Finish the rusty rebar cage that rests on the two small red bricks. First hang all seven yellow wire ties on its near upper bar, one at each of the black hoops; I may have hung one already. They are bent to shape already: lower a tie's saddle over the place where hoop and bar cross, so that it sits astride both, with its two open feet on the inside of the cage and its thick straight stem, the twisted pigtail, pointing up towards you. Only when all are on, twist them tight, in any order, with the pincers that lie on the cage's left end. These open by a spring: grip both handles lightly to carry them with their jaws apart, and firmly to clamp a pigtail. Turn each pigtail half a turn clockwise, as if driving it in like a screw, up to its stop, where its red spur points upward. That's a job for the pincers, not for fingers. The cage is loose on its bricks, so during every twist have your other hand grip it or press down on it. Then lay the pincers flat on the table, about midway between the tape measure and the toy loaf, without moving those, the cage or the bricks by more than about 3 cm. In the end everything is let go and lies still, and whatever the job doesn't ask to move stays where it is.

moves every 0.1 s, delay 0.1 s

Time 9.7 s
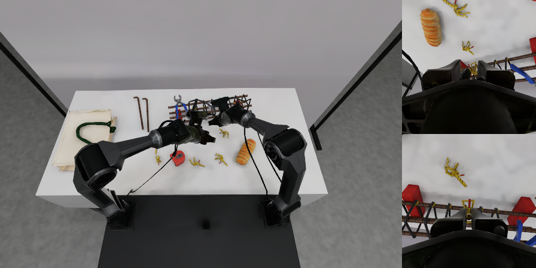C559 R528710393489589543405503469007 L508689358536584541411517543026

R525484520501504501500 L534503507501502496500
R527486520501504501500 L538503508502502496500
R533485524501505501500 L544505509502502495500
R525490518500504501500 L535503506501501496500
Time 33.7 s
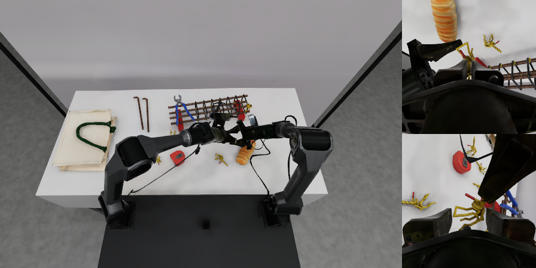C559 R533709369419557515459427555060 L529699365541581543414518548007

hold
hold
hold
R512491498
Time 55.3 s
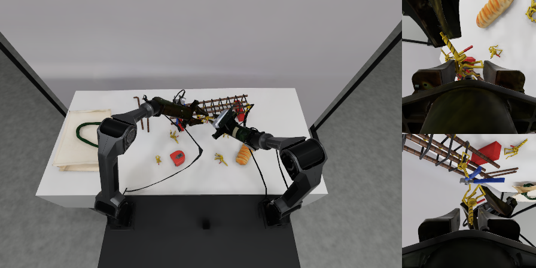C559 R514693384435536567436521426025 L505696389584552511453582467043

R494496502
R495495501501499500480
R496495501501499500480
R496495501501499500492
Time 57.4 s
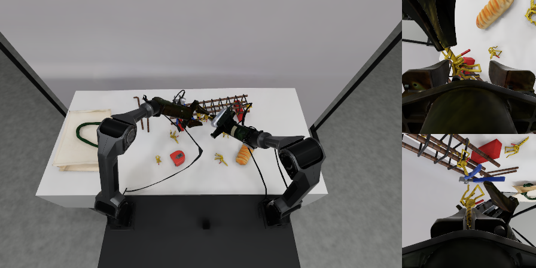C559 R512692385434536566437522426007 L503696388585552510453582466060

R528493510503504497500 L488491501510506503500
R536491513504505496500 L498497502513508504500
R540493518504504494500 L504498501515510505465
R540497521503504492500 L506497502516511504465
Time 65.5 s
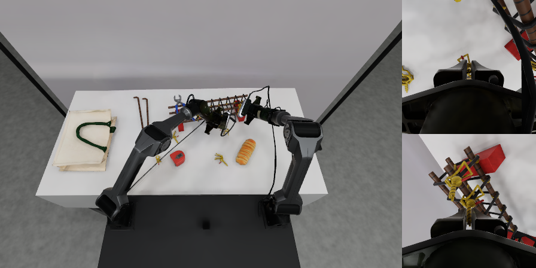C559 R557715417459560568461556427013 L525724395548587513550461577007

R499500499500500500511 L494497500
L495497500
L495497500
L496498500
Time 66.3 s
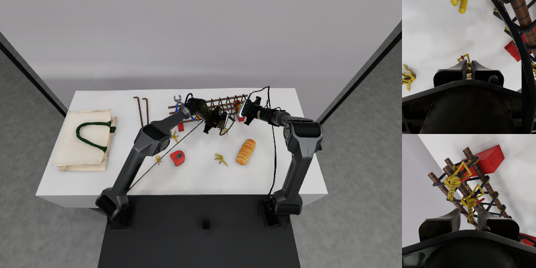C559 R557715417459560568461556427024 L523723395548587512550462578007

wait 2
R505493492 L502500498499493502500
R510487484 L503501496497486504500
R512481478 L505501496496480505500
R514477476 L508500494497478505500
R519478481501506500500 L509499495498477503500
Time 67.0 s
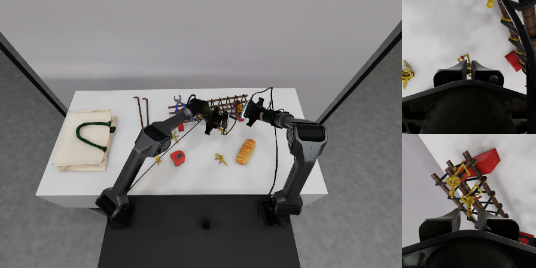C559 R560711411460560569460556427024 L523725393539591516537469588007

R524480487502513501500 L509497496500477502500
R527482491502519501500 L510496498501476501500
R530482493502523500500 L509497498502476501500
R527480493501523500500 L509499497503476500500
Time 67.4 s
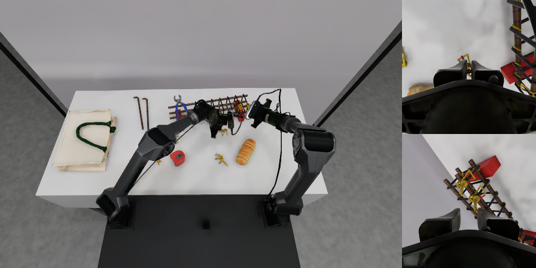C559 R568705407472559575449557436024 L525724391529593524514471595007

R523478492501523501500 L510498497503477499500
R514476490500522503500 L510499497504477497500
R509475489498522504500 L510499497505477496500
R502473487497521507500 L509499497505477495500
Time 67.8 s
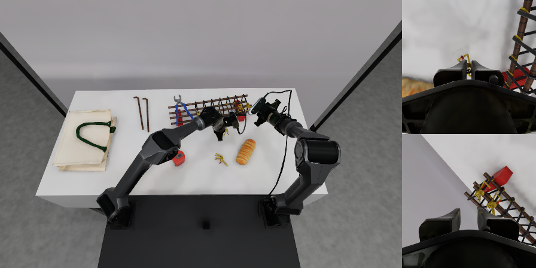C559 R574697404491559580433556451024 L527725389520592534488468594007

R496472486497521509500 L510498497506477495500
R489469487498521511500 L510497497507478493500
R485467488499521512500 L510498497507479492500
R483466489498519513500 L509511498505486494500
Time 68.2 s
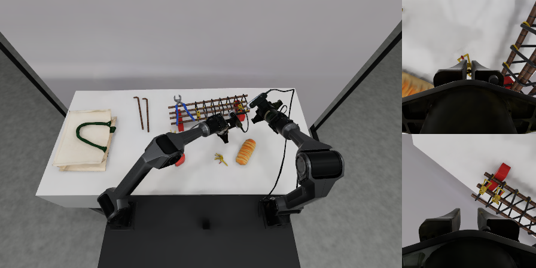C559 R571689398504563577418546466024 L528725387513589544463463585007

R483467489496516514500 L508521500504493496500
R484471489494514517500 L507524501502499498500
R484474489493511519500 L505526500
R486476490492509519500 L505518499
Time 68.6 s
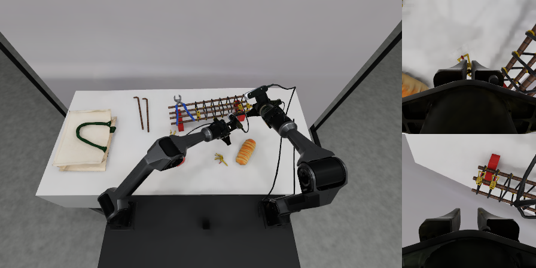C559 R565681394506569572407530479024 L529730387512587547456462581007

R488476490492508519500 L505510500
R491477491492507519500 L505505500501501499519
R493478491493506520500 L505503500502501499519
R498483495496504513500 L505504500501502499512
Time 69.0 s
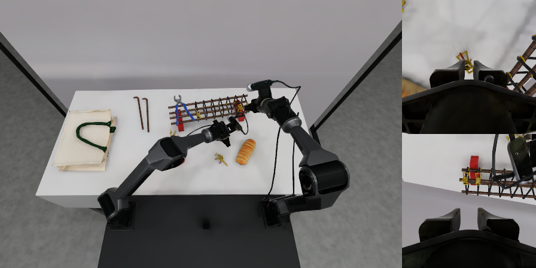C559 R561675390496577564401507486024 L529732387512587547456462581023

R500489498499502507500 L505504500
R501493501 L503496496
R502493502 L500489493
R503493503 L499485492
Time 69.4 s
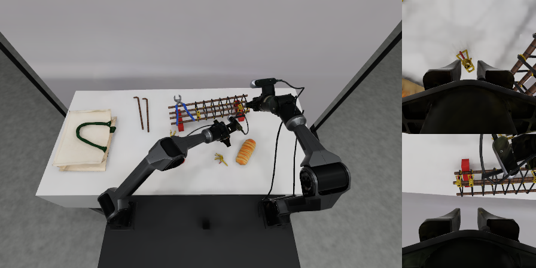C559 R560673389492578562401500487024 L529732387512587547457462582024

R503493503 L500484494
R502494502 L500484495
R501496501 L499486495
R501498501 L498487495
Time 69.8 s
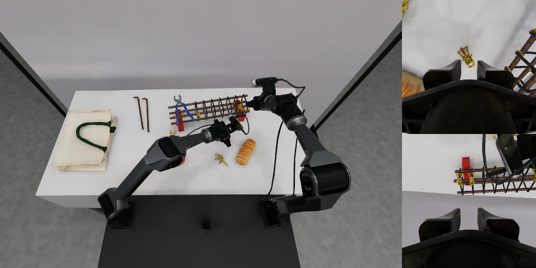C559 R560672390492577563401500487024 L530728385514587548457462582024

L497487494
L497488494
L497488494
L498489495
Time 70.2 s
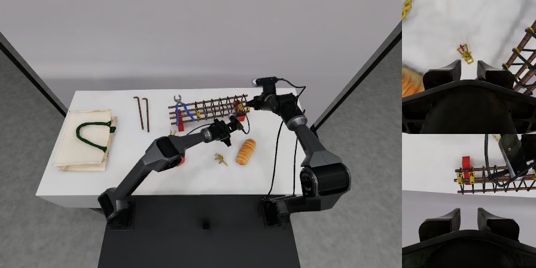C559 R561672390492577563401500488024 L529725384514587548457461582024

L498492496
L498495497
L499496497
L499497497
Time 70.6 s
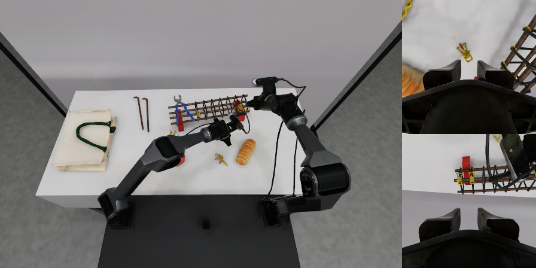C559 R561672390492577563401501487024 L529724384514586548457461582024

L499496497
L499496498
L500497498
hold
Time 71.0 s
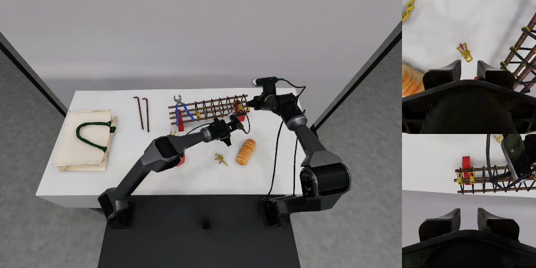C559 R561672390492577563401501487024 L529723384513587548457461582024

hold
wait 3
L490489501500498499500
L480478501499496498500
L473469503499495496500
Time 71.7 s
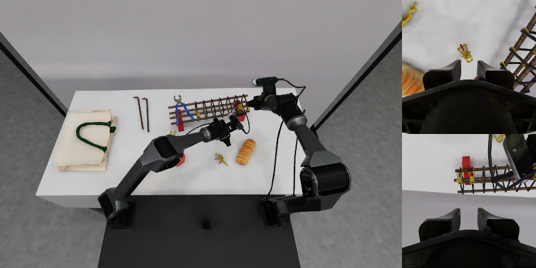C559 R561672390492577563401501487024 L527721382513587547458462582024

L480474505499495496500
L478476507499495496500
L475475506499494495500
L469473505499494495500
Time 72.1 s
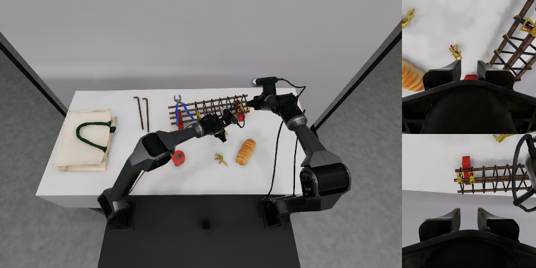C559 R561672390492577563401501487024 L519712383513588547452465580024

L477478505500495496500
R492512500496500497500 L477478507500495495500
R485525501492500494500 L473478506500494495500
R480536501489500492500 L468475505499493494500
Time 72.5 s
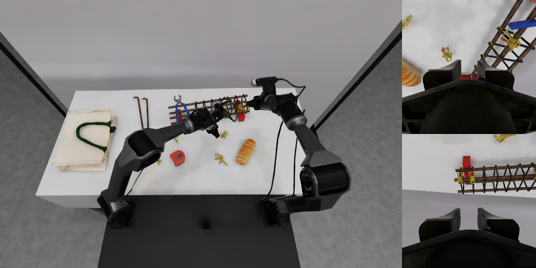C559 R559673390494578563401502487024 L511704383513588546446467577024

R485532500490501494500 L476481506500495495500
R486534498491501492500 L475482507500494494500
R484535497491502491500 L470482507500493494500
R482540496490502488500 L465480506500492494500
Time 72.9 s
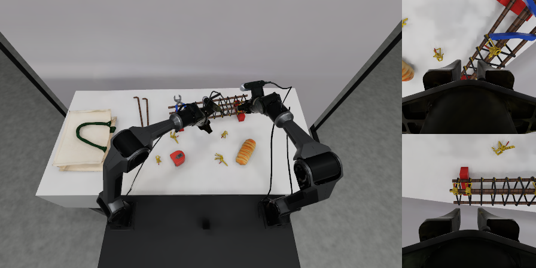C559 R554683390500583556401509487024 L501697383514588546439471573024

R487532496492501491500 L474483507500494495500
R488532495493501489500 L473485507500494495500
R486534495494501488500 L469486506500492494500
R484540494494502485500 L462485505500491494500
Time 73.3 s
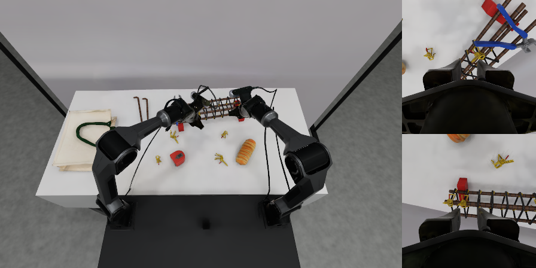C559 R549691390508586550403517485024 L492692384514587547432474569024

R488531495495502489500 L472488507500493495500
R489530495497501488500 L471488507501492494500
R487532495498501487500 L467489507500491494500
R485537494498501484500 L461489506500489494500
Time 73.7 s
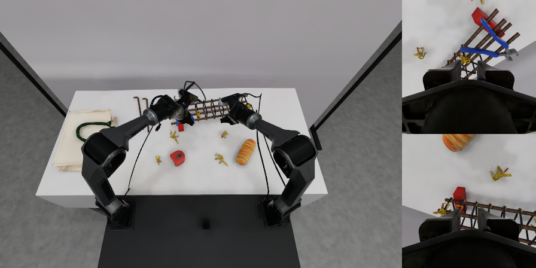C559 R543702388519586547406530484024 L480688384514587547424479562024

R488529494498500487500 L470490507501492495500
R489528494500499487500 L470491507501491495500
R487529495502499486500 L467491507501490494500
R485534495503498484500 L461490507501488493500
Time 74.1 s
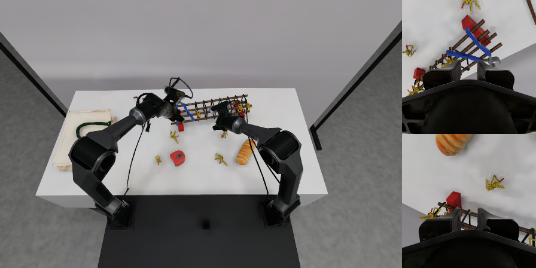C559 R537712387529583548411542482024 L469685385513587548417484553024

R489527495502499487500 L470492507502491495500
R488526495503498488500 L470491507502491495500
R486527495505497488500 L467490507502490495500
R483531494506496487500 L460489507503487494500
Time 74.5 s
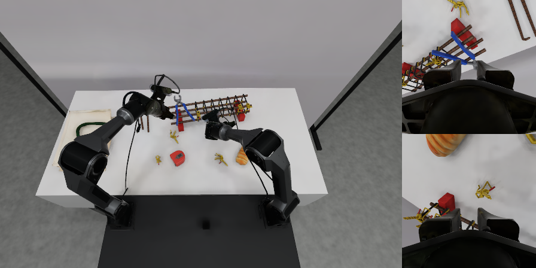C559 R532722386536577552417552479024 L459682385512586549411488543024

R488524494505497489500 L469491507503490495500
R495512497504499493500 L469491507503490495500
R502503499502501495500 L466489507504489494500
R506499500502502496500 L462487507504487494500
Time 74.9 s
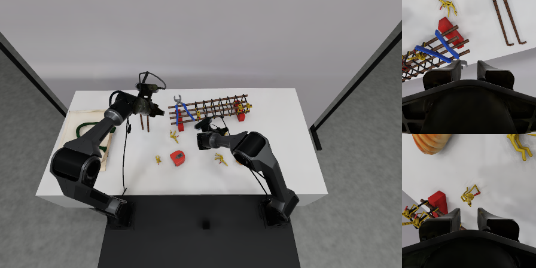C559 R527728384538573557422558477024 L448680386510585552405492532024

R506500499501502496500 L469489507504490495500
R507501498501501496500 L474489507504491496500
R506501499501501496500 L477490506504493496500
R505501498501501497500 L479490506504493497500
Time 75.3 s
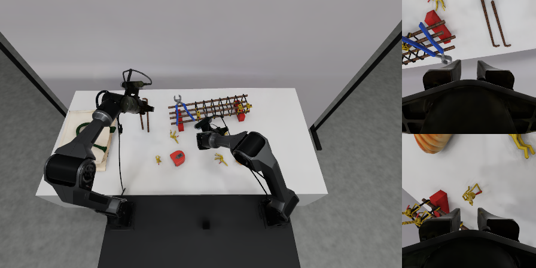C559 R527727385539572557422559479024 L438677387508583555402496521024

R504501498 L481491506504494497500
R502501498 L484492505504495498500
R502501498 L487493505503495498500
L489494505503496498500
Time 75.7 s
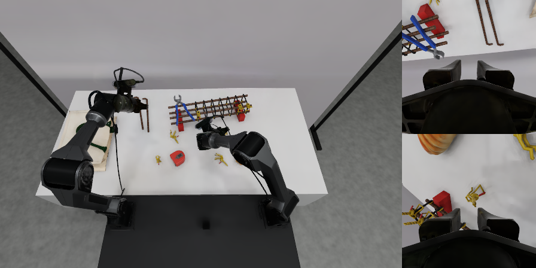C559 R529727384541571557423561480024 L433675387507582557401497515024

L490494505503496498500
L489493505503496498500
L489493505503496498500
L492495505503497499500
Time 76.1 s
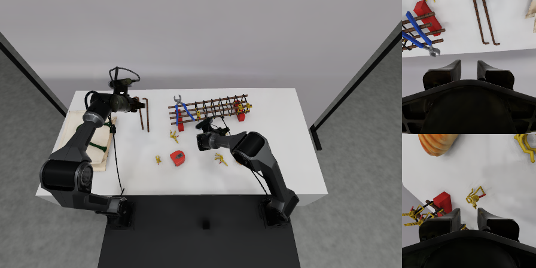C559 R529728384541571557423561480024 L431674387506581558401499512024

L495496505503498499500
L497496505
L497497505
L497497505
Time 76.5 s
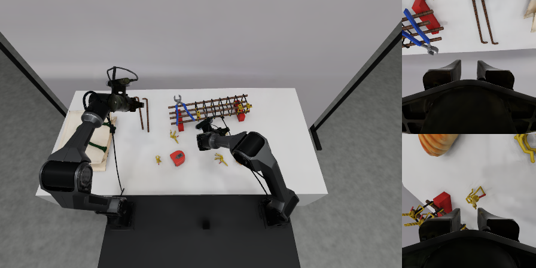C559 R529728384541571557423561480024 L430673387506581559401499511024

L497497505
L498498504
L499499503
hold
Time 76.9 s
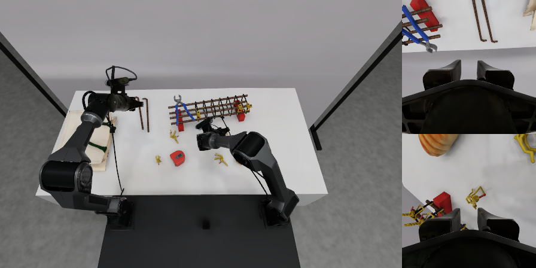C559 R529728384541571557423561480024 L429672388506579561401499510024

hold
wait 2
R503512508 L505507499498507505500
R508525515 L510514498497513510500
R507527515 L514520497495518514500
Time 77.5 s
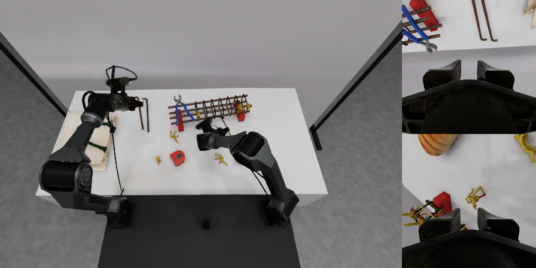C559 R529730385541571557424562479024 L430673388506580560401496514024

R507523514 L517524495494520515500
R503514510 L516525493494521516500
R501509508 L516526491494522517500
R500505506 L515525490494522517500
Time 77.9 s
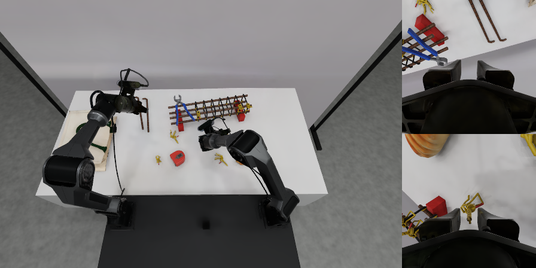C559 R532736388542571557424562479024 L435679387507583555408484536024

R499502505 L515525490494522516500
R499501505500501502481 L515524489494522516500
R499501504500501502481 L515524488494522516500
R500501503500501501492 L515524488494522516500
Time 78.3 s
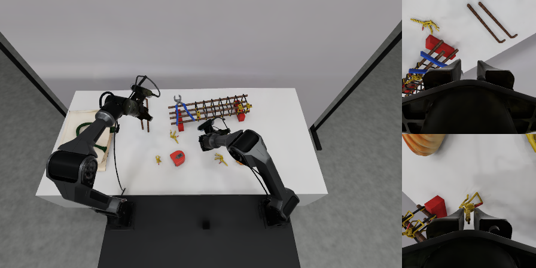C559 R531737389541571558424561479007 L440685385507586551423472557024

R501502501 L514524488494523516500
R499497497 L514524488494523515500
R497491494 L514523487494523515500
R492479488 L513523487494522515500
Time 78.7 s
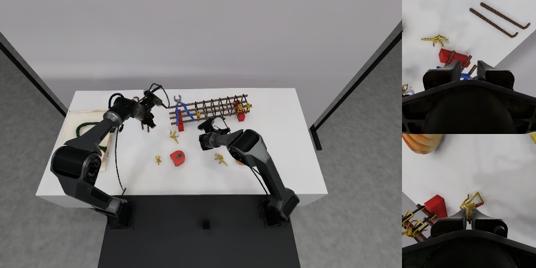C559 R531737389541571557423561480007 L445690383506589546444465575024

R489467483 L512522487494521515500
R490468484 L508518490495516511500
R498465495497497503500 L507517490495515510500
R506462505494493505500 L507517490496515510500
